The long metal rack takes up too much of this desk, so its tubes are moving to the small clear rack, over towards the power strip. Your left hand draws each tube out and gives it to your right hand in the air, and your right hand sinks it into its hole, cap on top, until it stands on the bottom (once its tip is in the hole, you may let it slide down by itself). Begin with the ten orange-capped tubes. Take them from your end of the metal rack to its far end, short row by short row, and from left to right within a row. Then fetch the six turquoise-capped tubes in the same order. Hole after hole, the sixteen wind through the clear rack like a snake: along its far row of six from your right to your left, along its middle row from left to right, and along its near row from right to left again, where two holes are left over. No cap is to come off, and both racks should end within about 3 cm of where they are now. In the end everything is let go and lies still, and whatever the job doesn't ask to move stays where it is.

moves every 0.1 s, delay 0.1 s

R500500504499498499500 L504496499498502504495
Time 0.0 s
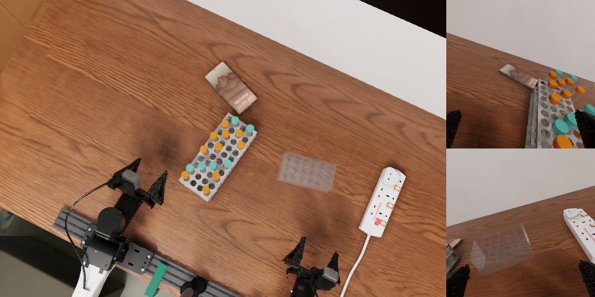C580 R566822242540512591587525458089 L456822294549512586583464458089

R500500509497496499500 L509493499496505507495
R500500519493490497500 L519483497493511516492
R499499528490485495500 L527466495494517522492
R496494539487477492500 L536462493493523527492
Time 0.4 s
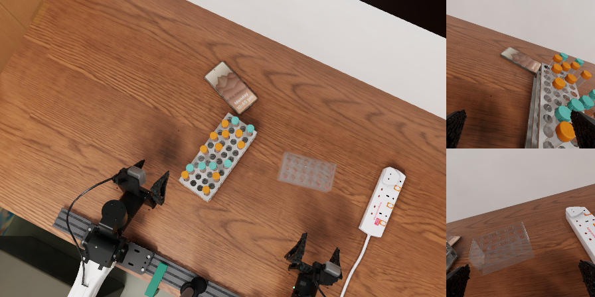C580 R567824245537517592589523460089 L459824293551529581585468458080

R493489546486472490500 L541466494493526530492
R493485552486468488500 L540480495494526529492
R492482554488466486500 L537492498496524527492
R493482552489467486500 L526506500499518520492
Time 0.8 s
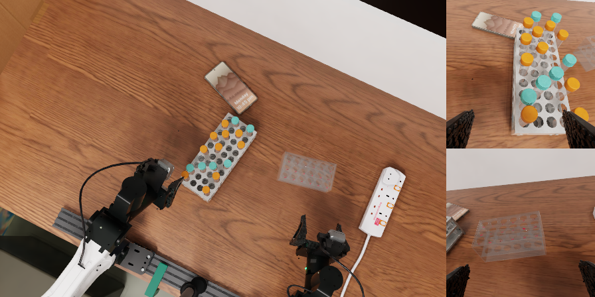C580 R567826260514536592597515479089 L471821290556560557578485440068

R493482548491468486500 L518513503502512514492
R494482541494472487500 L509511504504507507492
R493482536497475488500 L505506505506504503492
R493484525500481491500 L502505504504502502492
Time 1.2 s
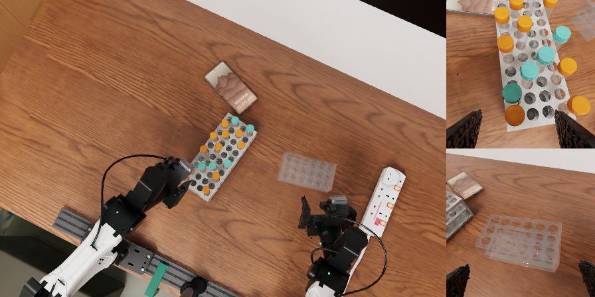C580 R568825274492552585600508505089 L477827289553570547571493430056

R494486516502487493500 L500504502503501502492
R494489509503491495500 L501499503503501501492
R495490506503494496500 L501498502503501501492
R495491506503495497500 L501497502503501501492
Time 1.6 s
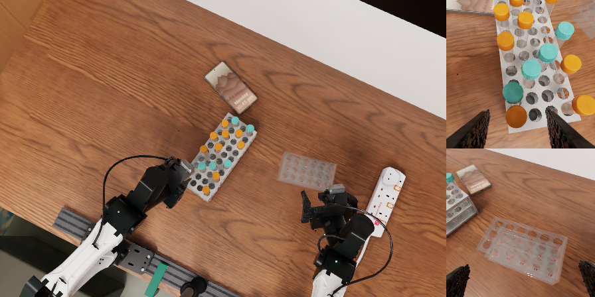C580 R567823278486554583599503515089 L476828290552571547571494430044

R495491505503496498500 L501497502503501501492
R496491505503496498500 L501497502502500500494
R497493504502497499500 L501498502
R498495503 L501498501
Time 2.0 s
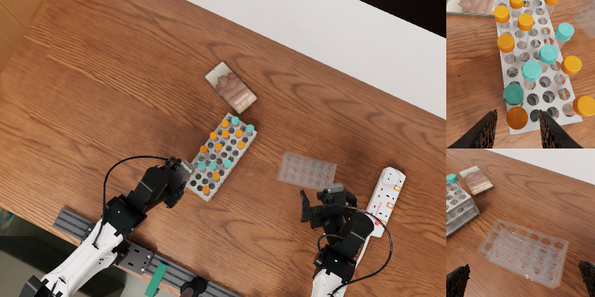C580 R567822279485552584598501517089 L477828290552570548571496429034

R498498501
hold
hold
hold
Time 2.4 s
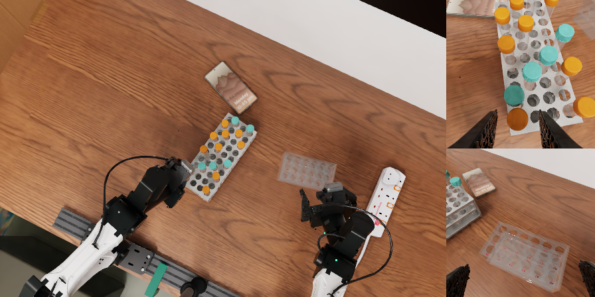C580 R566821279484552584598500519089 L477828290552570549571496429033

hold
L501503501499500501500
L501508501498500502500
L502515501496500504500
L502519501495500505500
L501519500495500505500
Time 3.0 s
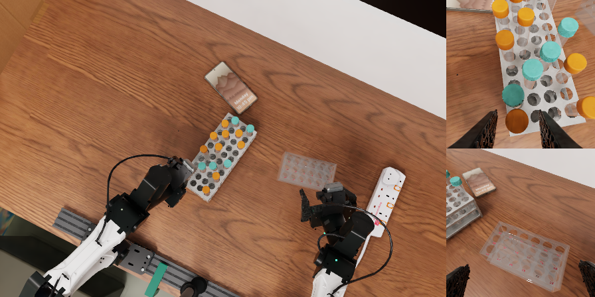C580 R566821279483552584598501519089 L477831290550573546571496429033

L499516500496500504500
L499510500497500503500
L499507499
L499503499
